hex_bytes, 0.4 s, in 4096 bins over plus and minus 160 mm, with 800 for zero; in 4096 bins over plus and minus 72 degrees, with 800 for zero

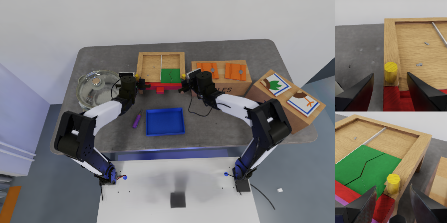R 79 705 569, -43 43 80, 88 -1 47, 40. L -177 702 568, 3 42 91, 100 0 -3, 41. Camera 862, -2 88 47, 100 2 0

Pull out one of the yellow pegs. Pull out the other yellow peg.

80D7F48958008008008D080A7FC8948008008008D0
